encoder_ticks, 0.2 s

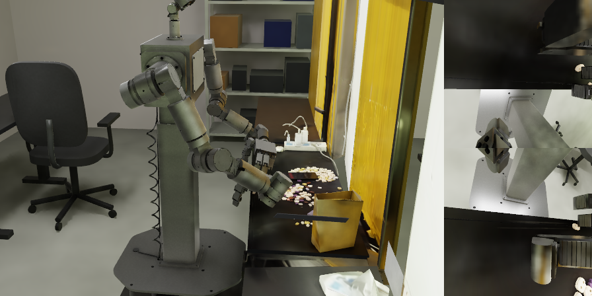R joints -66 91 -139 35 122 -66 68, 281 -87 27, -48 4 -88, -39 -91 17, 123, tips -60 -29 152, -100 -166 147, -82 -195 141, -6 -90 64. L joints -96 -74 -84 51 -104 -87 -73, 290 182 25, -49 -6 -87, 50 -84 -23, 124, tips -61 51 146, -91 187 128, -76 222 117, -11 105 32. Torso joints 61. Base. Camera 399 -1787 856, -12 93 -34, 99 12 0
1302,3082,463,2444,3437,1301,2824,123,-60,-29,152,-100,-166,147,-82,-195,141,-6,-90,64,956,1210,1091,2632,867,1058,1223,124,-61,51,146,-91,187,128,-76,222,117,-11,105,32,61,0,0,2048

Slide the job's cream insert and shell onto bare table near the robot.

1302,3082,463,2444,3437,1301,2824,123,-60,-29,152,-100,-166,147,-82,-195,141,-6,-90,64,848,1192,1119,2473,910,991,1283,124,-61,50,146,-92,187,128,-77,223,117,-11,105,32,61,0,0,2048
